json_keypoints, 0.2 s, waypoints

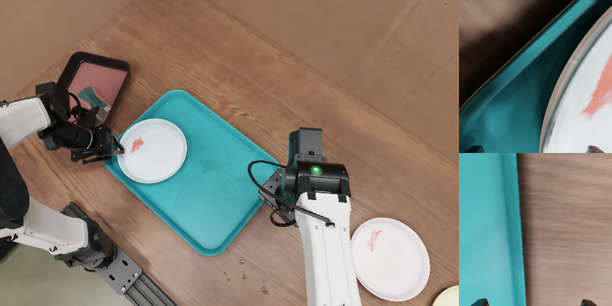R 335 14 110, -4 16 -99, -3 -99 -15, 38. L 186 416 34, 28 -24 -93, 73 -57 37, 42. Camera 167 7 761, 27 23 -93, 65 -76 0
{"right": {"points": [339.1, -4.3, 228.9, 335.8, 42.9, 114.9, 333.9, -14.2, 106.0]}, "left": {"points": [152.2, 445.0, 145.0, 208.3, 397.8, 45.0, 163.0, 433.5, 22.0]}}

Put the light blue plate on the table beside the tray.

{"right": {"points": [339.6, 8.5, 236.4, 338.2, 54.0, 121.7, 337.4, -3.2, 113.5]}, "left": {"points": [152.3, 444.9, 145.0, 208.3, 397.8, 45.0, 162.8, 433.6, 22.0]}}
